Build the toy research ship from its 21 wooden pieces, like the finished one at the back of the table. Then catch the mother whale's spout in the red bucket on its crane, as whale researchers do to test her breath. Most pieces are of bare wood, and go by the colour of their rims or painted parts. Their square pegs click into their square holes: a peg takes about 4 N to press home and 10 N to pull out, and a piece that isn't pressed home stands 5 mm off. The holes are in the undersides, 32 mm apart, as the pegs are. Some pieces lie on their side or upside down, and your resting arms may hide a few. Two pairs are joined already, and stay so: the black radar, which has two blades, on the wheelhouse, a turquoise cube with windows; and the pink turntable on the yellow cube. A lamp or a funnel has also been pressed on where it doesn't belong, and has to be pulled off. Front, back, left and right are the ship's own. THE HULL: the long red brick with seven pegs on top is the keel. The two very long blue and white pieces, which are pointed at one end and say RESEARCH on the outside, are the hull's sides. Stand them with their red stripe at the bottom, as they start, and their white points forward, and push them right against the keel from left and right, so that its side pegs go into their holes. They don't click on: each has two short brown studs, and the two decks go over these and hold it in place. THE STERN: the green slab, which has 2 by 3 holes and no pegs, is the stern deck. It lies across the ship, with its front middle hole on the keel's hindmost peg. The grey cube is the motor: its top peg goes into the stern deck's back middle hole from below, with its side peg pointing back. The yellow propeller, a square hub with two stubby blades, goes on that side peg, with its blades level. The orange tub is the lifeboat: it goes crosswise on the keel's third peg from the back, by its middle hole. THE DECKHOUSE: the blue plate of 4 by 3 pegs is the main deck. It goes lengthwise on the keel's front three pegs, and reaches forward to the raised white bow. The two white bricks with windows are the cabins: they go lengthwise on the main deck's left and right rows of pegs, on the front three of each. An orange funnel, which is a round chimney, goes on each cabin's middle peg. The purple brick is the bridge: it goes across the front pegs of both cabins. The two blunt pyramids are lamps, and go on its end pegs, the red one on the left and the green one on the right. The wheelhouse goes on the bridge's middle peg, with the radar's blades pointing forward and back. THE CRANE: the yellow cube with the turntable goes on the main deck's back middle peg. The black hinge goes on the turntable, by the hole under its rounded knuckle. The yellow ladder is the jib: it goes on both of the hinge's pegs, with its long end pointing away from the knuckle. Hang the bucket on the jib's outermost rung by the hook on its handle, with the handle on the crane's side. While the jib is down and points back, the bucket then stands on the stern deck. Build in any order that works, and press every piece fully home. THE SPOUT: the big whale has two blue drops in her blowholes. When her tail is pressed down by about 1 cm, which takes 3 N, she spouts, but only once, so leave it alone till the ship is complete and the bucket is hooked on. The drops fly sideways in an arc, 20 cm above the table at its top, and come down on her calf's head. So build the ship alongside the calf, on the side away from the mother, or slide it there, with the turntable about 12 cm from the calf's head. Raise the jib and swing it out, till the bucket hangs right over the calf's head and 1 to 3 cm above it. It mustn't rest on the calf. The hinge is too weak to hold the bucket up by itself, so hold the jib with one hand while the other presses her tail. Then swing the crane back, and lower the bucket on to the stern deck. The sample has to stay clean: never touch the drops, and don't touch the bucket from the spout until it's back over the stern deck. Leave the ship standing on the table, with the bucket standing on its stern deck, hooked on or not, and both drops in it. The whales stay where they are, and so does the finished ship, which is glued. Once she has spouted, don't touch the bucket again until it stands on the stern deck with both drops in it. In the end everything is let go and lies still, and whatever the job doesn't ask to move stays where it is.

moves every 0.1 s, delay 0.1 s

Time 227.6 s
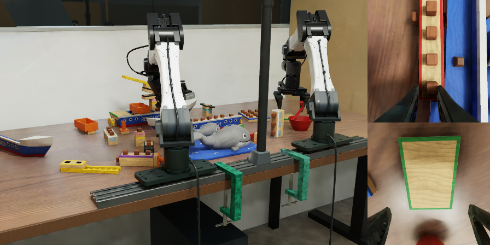C514 R613581629500600501600500503088 L499581589543586528553501415022

L502500501500505501490
L502499501500505501490
L502499501501504501490
L501499502501504501490
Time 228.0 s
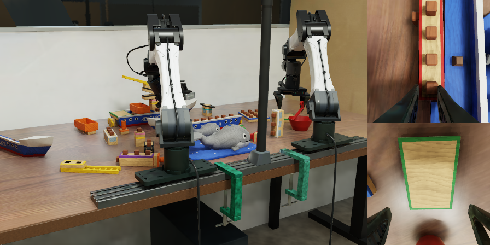C514 R613581629500600501600500503088 L500581589544586526551500414022

L501499502501503501490
L501499502
hold
hold
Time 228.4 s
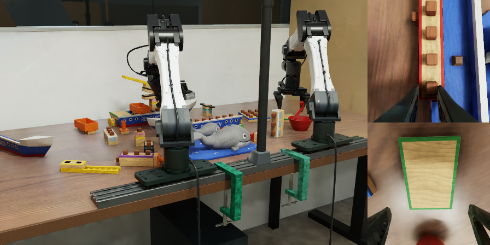C514 R613581629500600501600500503088 L500581589544586525549501413022

hold
hold
L500500501500500500514
L500500501500500500506
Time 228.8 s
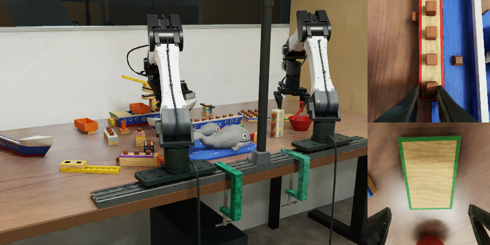C514 R613581629500600501600500503088 L500581589544586525548501412023

hold
hold
hold
hold
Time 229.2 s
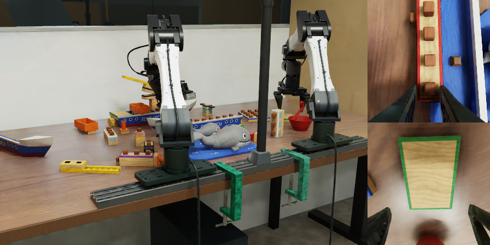C514 R613581629500600501600500503088 L500581588544586524547500412028

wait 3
L497497499
L495493499
L493490498
L492486498
L489481499
L488477499
L482470498504499501500
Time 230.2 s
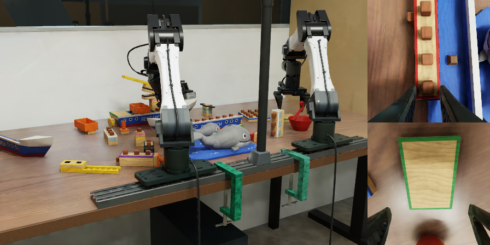C514 R613581629500600501600500503088 L500580587545587521547497412028

L477462499505499501500
L465457501507494502500
L457452505510491502500
L459454504510490502500
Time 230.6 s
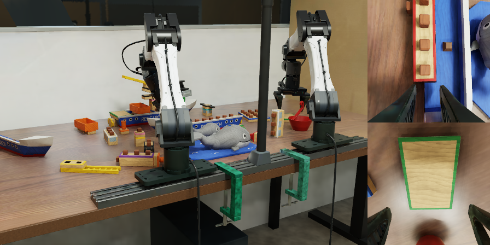C514 R613581629500600501600500503088 L494577585544587520550494414028

L454458504509487503500
L451465504508484504500
L450469503507482504500
L448470503507481504500
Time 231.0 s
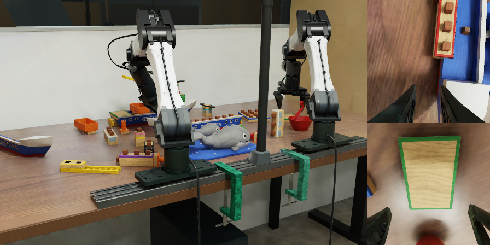C514 R613581629500600501600500503088 L483573585541587527560497420028

L448471502508480503500
L452472501507481503500
L453475496506480502500
L452477493506479502500
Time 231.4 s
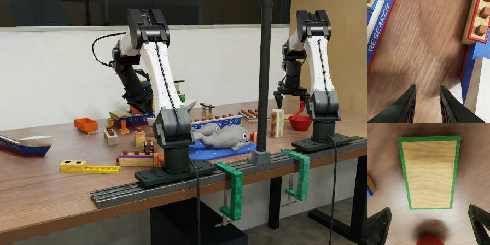C514 R613581629500600501600500503088 L469572587533586538573502432028

L455478492505480502500
L453478489505480502500
L452478488505479502500
L455478487505480502500
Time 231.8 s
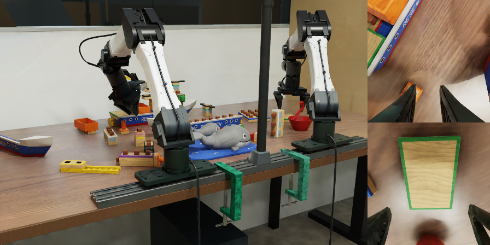C514 R613581629500600501600500503088 L455572586524585546584505447028

L454477485505480502500
L453477484506479502500
L455477484506480502500
L454477480505480502500
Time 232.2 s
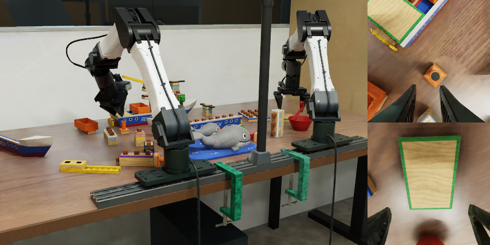C514 R613581629500600501600500503088 L442572584515584552593506464028

L454477479506479502500
L456476479506480503500
L456476476506480502500
L455476475506479502500
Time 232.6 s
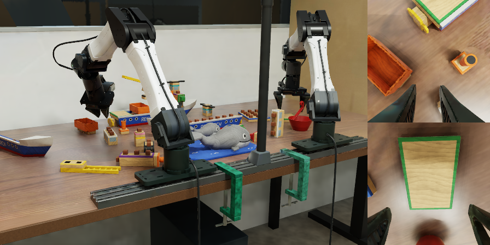C514 R613581629500600501600500503088 L429573579504582557598508482028

L457476475506480502500
L457476473506480502500
L458475472507480503500
L460475472507480503500
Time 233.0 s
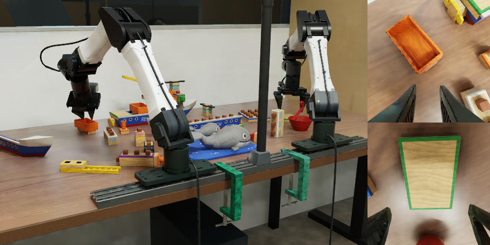C514 R613581629500600501600500503088 L417573574493580560600508500028

L460475469506480503500
L459476467507479503500
L460477467507480503500
L461478464507480502500
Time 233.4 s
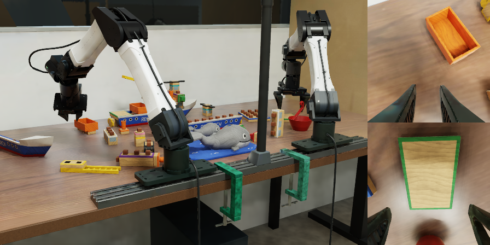C514 R613581629500600501600500503088 L404573566480577561597508521028

L462478463507480502500
L464478464507480503500
L465479462507480503500
L465480461507480503500
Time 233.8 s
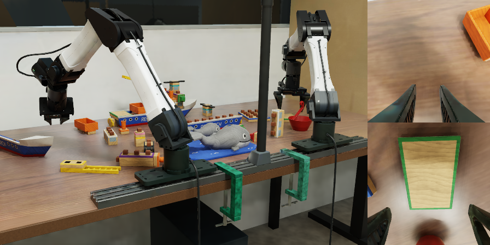C514 R613581629500600501600500503088 L393573557469573561592507539028

L466480460507480503500
L467480458508480504500
L469482456508479503500
L471483456507480503500
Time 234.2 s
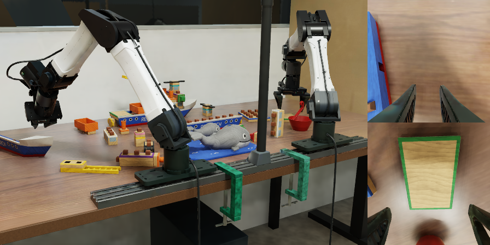C514 R613581629500600501600500503088 L384574549459569559585506553028

L472482457507481503500
L474482460507482503500
L478484464506484503500
L482485468505486503500
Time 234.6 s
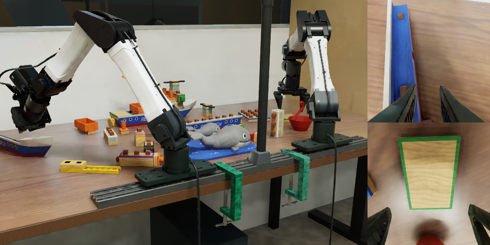C514 R613581629500600501600500503088 L375574538447564555574503568028

L487487474504489502500
L488490480503491502500
L487492484502493502500
L487495486501493502500
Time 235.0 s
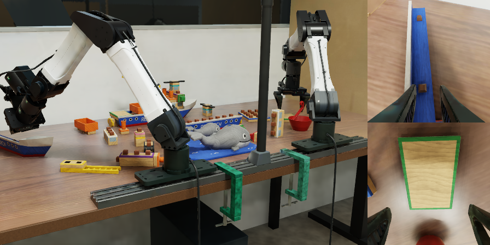C514 R613581629500600501600500503088 L372573535443562554569501572028

L486498486501493501500
L485498486501493502500
L483495487502494502500
L481492488502494503500
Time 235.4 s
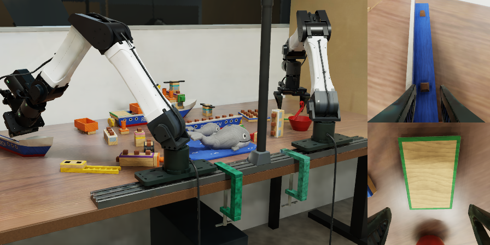C514 R613581629500600501600500503088 L372576534443563552567500574028

L482489489502494504500
L485489488501495503500
L487489487501495503500
L488489487500495503500
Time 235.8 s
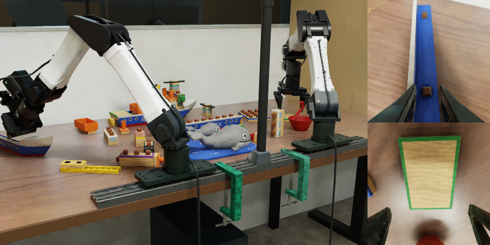C514 R613581629500600501600500503088 L370577534442562553567499574028

L489490487500495503500
L489490488500495503500
L490490489501496502500
L493490494501498502500
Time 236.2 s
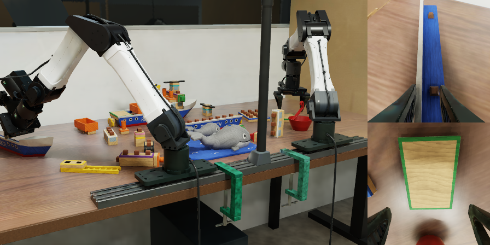C514 R613581629500600501600500503088 L368576532440562551564500576028

L497492499
L499494502
L500494502
L500495502
L500495502
L500495502
L500495502
L500495502
L501496502
L501496502
L501496501
L501496501
L500496501
L500497500
L500497500
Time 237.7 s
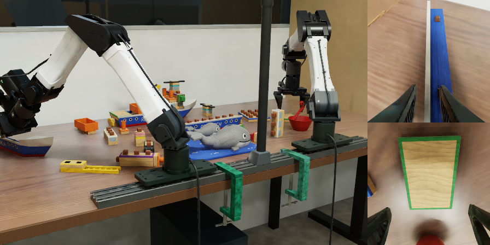C514 R613581629500600501600500503088 L367575531438561550563500578028

L501498501
hold
hold
hold
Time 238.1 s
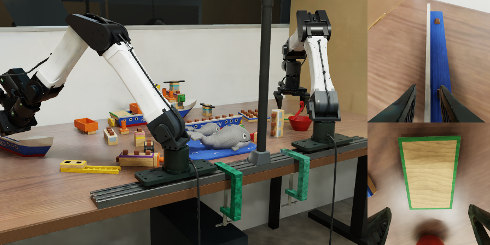C514 R613581629500600501600500503088 L367574531438560550563501578028

hold
L496507503
L493511506
L491513507
L491521508
L495531507498500495500
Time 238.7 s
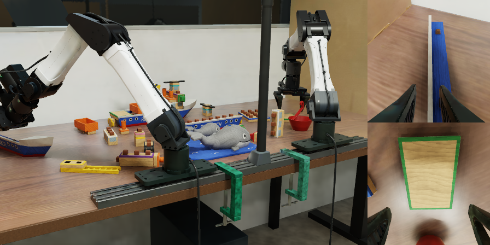C514 R613581629500600501600500503088 L363570532435556551563502578028

L497536507498500494500
L498535507498500494500
L498533508498500495500
L499533508498500495500
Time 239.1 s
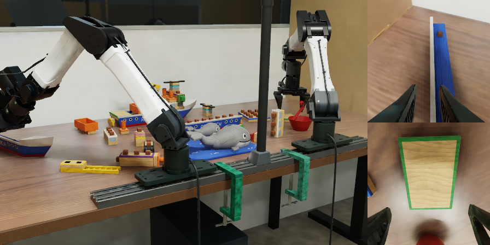C514 R613581629500600501600500503088 L361572533435557551563502578028

L500533507497500495500
L501531505497500495500
L502529503497500495500
L503529502497499495500
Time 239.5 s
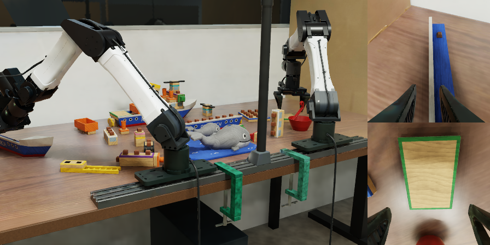C514 R613581629500600501600500503088 L360573535436556552563502577028

L504530502497499494500
L504530502497499494500
L504526501498500495500
L502516500499500497500
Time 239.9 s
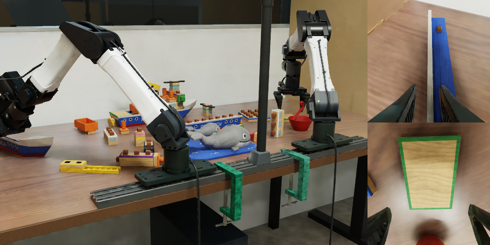C514 R613581629500600501600500503088 L361579535438560551564501577028

L500505500
hold
hold
hold
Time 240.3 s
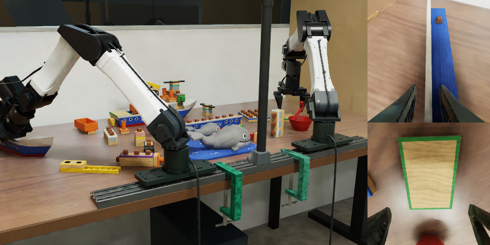C514 R613581629500600501600500503088 L361580535438561550563500577028

hold
hold
L500500500500500500472
L500500500500500500472
L500500499500500500493
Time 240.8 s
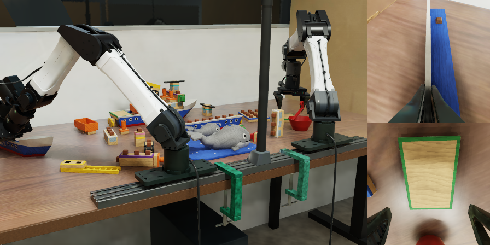C514 R613581629500600501600500503088 L361580535438561550563500577007

L500500500500500500494
L500500500500500500494
L500500500500500500493
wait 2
L500493500
L500486500
L500472500
L500458501
L508441507500503502493
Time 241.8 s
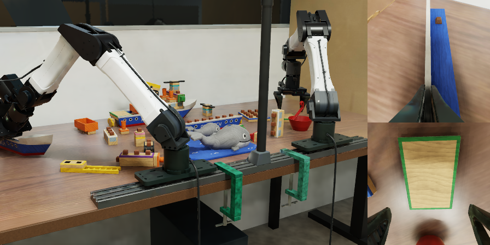C514 R613581629500600501600500503088 L361579535440563549563499577007

L514424514500506504493
L509429515502506507493
L514419524503510510493
L508428519504509510493
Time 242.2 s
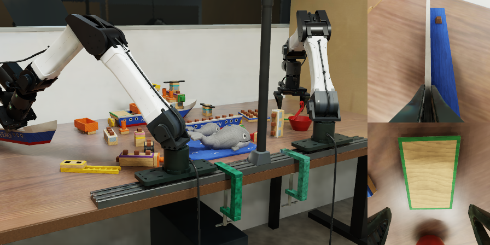C514 R613581629500600501600500503088 L367572537447570548566498575007

L516418524504512510493
L509424521505510512493
L521416525506513512493
L515425520506511511493
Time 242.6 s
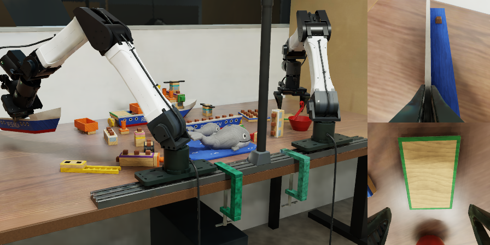C514 R613581629500600501600500503088 L371565541451571550571499571007

L525419524506514510493
L516428520506511511493
L528422522506514510493
L520430517507511510493
